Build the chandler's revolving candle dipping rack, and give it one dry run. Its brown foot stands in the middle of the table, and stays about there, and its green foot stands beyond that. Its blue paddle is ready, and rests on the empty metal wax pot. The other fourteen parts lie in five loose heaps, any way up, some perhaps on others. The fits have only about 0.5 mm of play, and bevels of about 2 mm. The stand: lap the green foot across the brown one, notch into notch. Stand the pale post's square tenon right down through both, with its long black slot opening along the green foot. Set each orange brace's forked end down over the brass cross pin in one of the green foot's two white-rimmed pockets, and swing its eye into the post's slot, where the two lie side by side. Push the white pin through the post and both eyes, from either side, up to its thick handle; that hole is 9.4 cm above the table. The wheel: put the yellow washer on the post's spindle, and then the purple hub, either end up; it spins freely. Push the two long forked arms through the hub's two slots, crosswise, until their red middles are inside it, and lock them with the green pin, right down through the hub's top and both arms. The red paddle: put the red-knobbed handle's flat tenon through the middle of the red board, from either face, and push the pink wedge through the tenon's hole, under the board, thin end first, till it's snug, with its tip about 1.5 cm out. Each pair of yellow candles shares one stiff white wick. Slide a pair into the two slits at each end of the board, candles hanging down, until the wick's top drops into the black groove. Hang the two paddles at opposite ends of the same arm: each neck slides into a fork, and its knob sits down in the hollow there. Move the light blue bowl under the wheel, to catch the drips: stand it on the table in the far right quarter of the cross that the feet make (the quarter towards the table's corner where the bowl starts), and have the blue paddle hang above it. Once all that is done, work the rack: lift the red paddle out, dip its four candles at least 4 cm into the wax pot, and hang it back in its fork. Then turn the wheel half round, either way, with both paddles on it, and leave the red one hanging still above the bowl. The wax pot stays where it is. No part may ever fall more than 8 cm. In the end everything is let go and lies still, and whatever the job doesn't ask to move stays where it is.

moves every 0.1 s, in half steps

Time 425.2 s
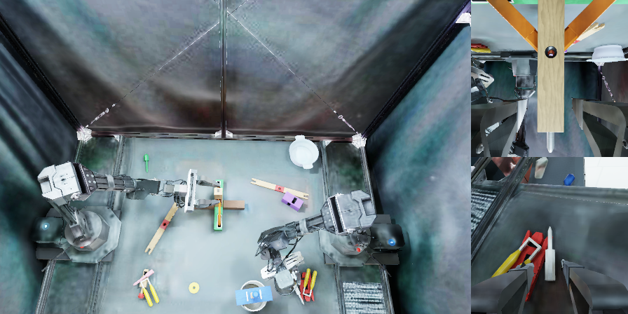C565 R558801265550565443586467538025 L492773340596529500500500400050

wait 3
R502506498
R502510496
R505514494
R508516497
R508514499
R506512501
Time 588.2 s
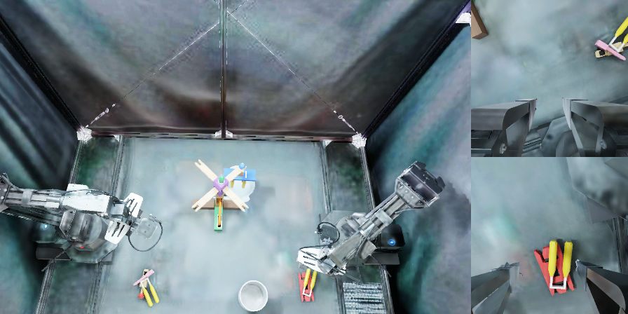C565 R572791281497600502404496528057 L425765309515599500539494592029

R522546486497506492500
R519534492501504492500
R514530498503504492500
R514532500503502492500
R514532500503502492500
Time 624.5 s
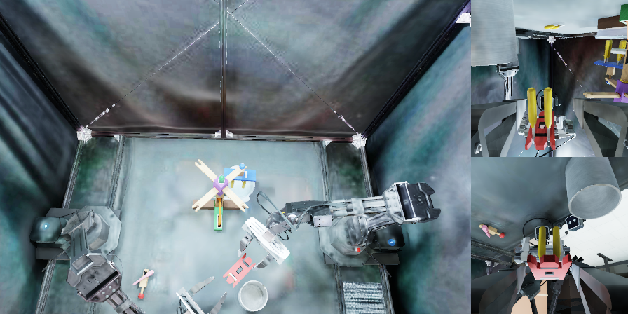C565 R513755278454575453429500570043 L493775265571506570570501428051

L445500502482504514493
L434508511480504520493
L436506511480504518500
L431510506478506518495
L425516508475506521495
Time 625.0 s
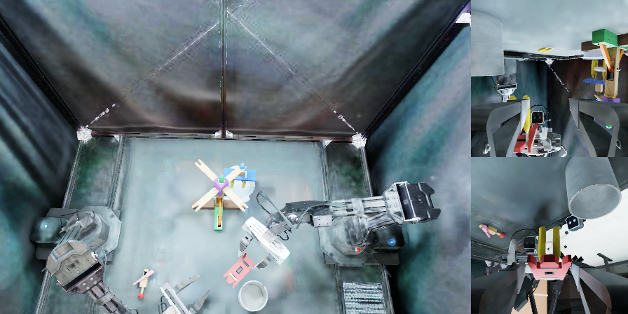C565 R513755278454575453429500570043 L480778268571525566568502427042

L435514509478504520500
L431514506480504520495
L424520512477504524495
L433516509480504520500
L431520508479506522500
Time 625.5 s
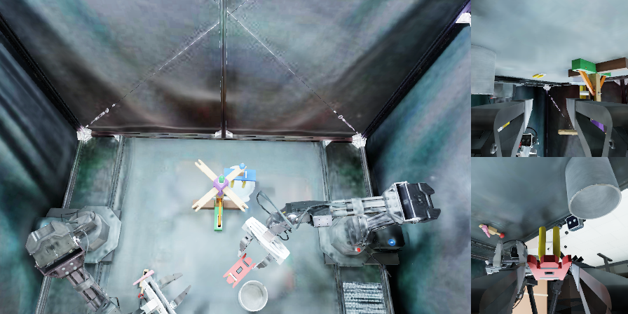C565 R513755278454575453429500570043 L466782270567546559566500425037

L424524510479506524500
L433520509481506522500
L431520508481506522500
L424524510479506524500
L431522508479506522500
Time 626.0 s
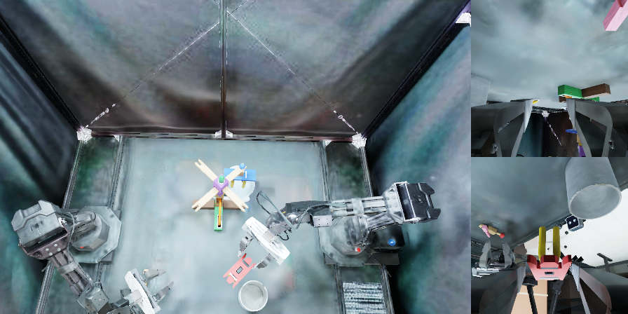C565 R513755278454575453429500570043 L451787272560565548563499422037

L429526508481506524500
L426526510481506524500
L431526508481506522500
L441526507484504520500
L451526507488504517500
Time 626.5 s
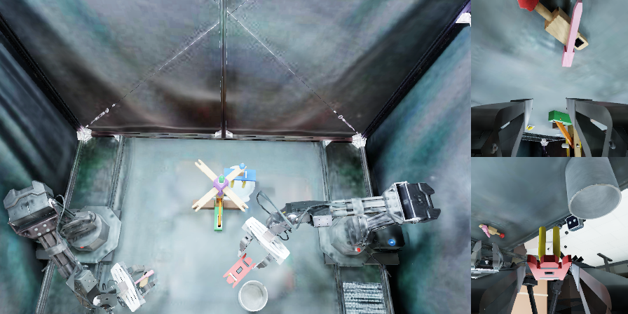C565 R513755278454575453429500570043 L437791274550579536561498421037

L461524506490504515500
L465522504493504511500
L471520505495502509500
L480514500495502508500
L486516502497502506500
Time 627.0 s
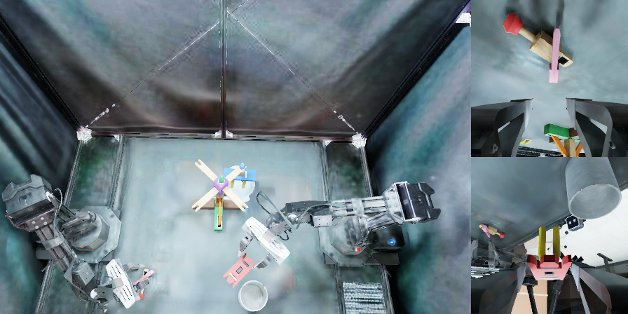C565 R513755278454575453429500570043 L432794275546583531560497420037

L490520503
L491522505
L493524505500500504500
L494522503
L493518507
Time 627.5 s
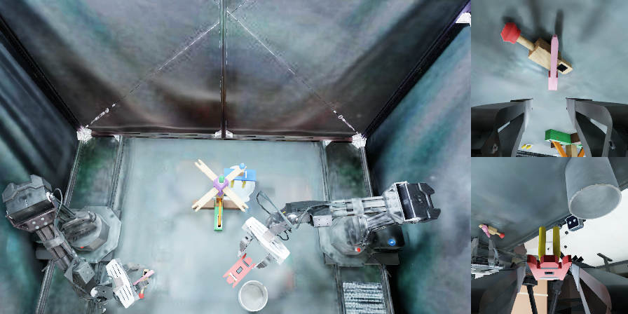C565 R513755278454575453429500570043 L432796275546584529559496419037

L495514506
L495512506
L495512506
L495512506
L495510506
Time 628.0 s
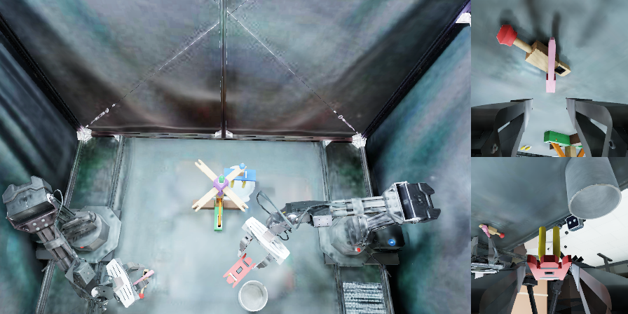C565 R513755278454575453429500570044 L431797275545584530559497419037

L498504504
hold
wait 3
L502506500
L504512500
L504510500
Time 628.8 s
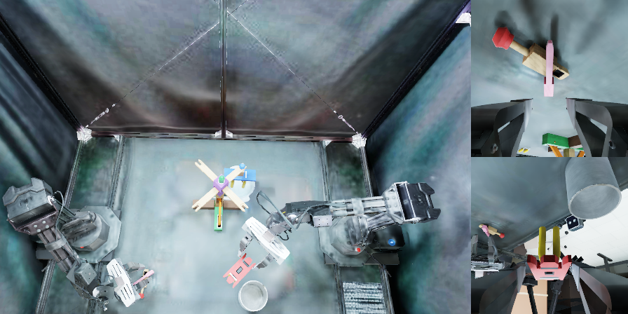C565 R513755278454575453429500570044 L431799276544585530559498420037

L504510502
L504512502
L504512504
L504512502
L506514503
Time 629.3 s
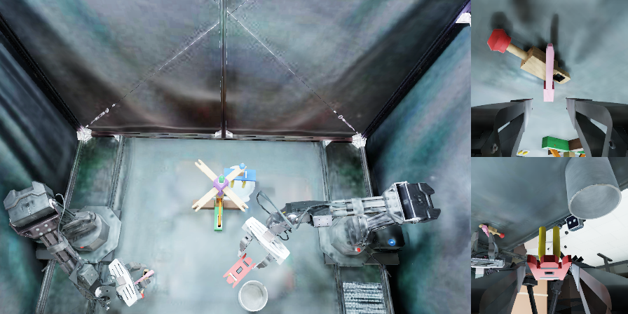C565 R513755278454575453429500570044 L432802276544585530560498420037

L504510502
L504510502
L504514502
L504512502
L504508500
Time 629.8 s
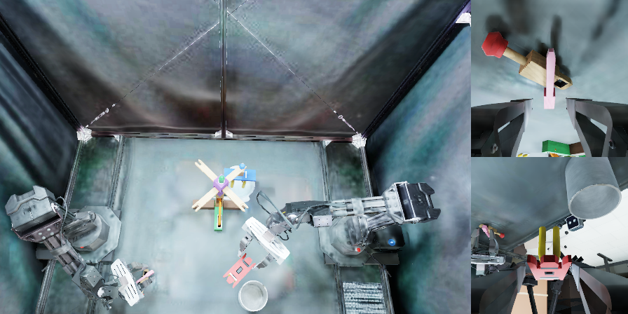C565 R513755278454575453429500570044 L433804277544585530559498420037

L504508500
L502506500
hold
hold
hold
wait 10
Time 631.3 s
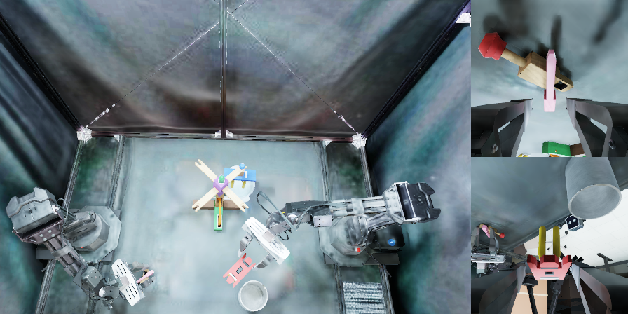C565 R513755278454575453429500570044 L433805277544584530559498419037

L500500500500500502464
L500500500500500502464
L500500502500500500478
L500498498500502500490
L500500500500502500490
L500498498498502500490
hold
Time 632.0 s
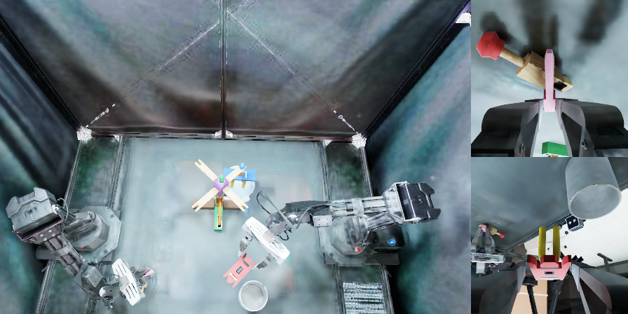C565 R513755278454575453429500570044 L433805277544585530559498420011

hold
hold
hold
L500486500
L500474498
L504462496500494500490
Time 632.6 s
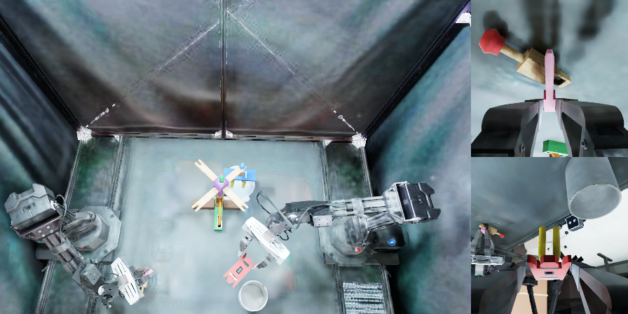C565 R513755278454575453429500570044 L433803277544585530559498419011

L507454489500490500490
L517466470500478498490
L525484457500468498490
L530502447500460500490
L533512441500456500490
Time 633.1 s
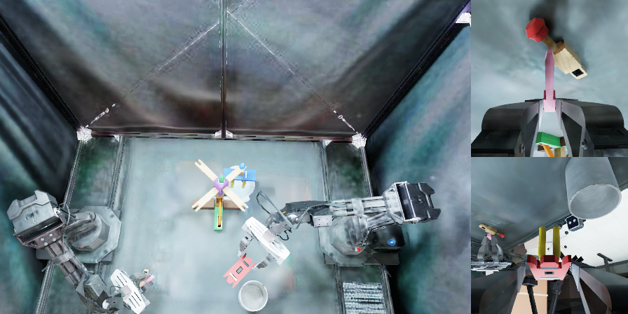C565 R513755278454575453429500570044 L436799271537585539574499432011

L535516441500454500490
L530516445502458500490
L523510458500470500490
L518516468500478498490
L515518474500482498490
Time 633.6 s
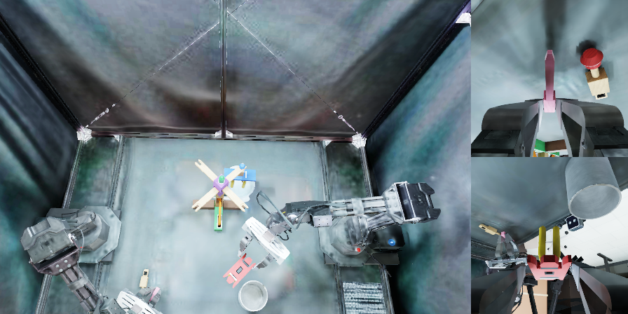C565 R513755278454575453429500570044 L441802262526584548588501452011

L515520475500484498490
L512514479498486498490
L510512485498490498490
L507512489498494498490
L507514493
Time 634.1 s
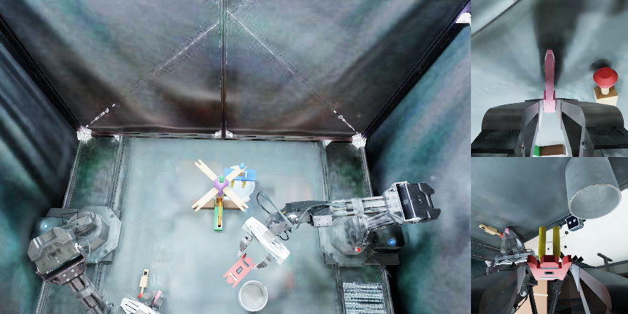C565 R513755278454575453429500570044 L442806260522584550591501458011

L507514491
L507514489
L509510491
L509502491
L509500493
